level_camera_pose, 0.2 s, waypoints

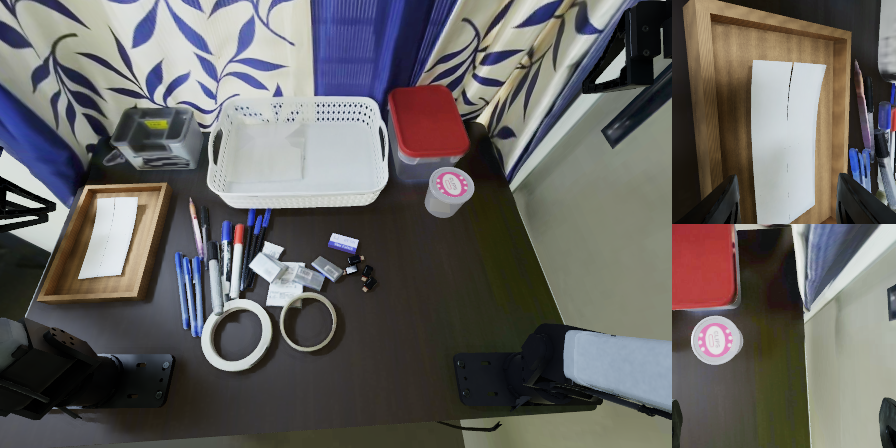R 323 210 289, -1 89 46, 100 0 1, 98. L -483 432 261, 60 74 31, 77 -64 3, 48. Camera 515, 0 88 48, 100 0 0
R581552322499589546600500501098 L379608315560574531577436503048

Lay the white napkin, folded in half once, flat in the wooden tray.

L381603313561573530576435505050
